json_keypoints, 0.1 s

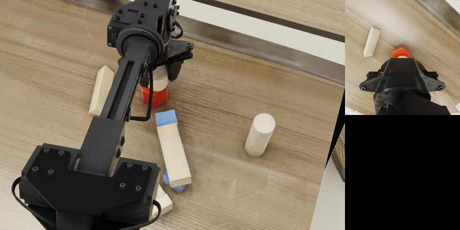R 404 54 80, -2 1 -100, 57 -82 -2, 29. Camera 65 -82 750, 39 13 -91, 32 -95 0
{"arm": {"points": [405.5, 53.2, 199.8, 389.8, 74.2, 80.2, 417.5, 34.3, 79.4]}}

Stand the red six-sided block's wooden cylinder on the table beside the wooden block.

{"arm": {"points": [407.3, 26.0, 209.7, 402.7, 35.6, 89.7, 413.9, 19.1, 89.6]}}
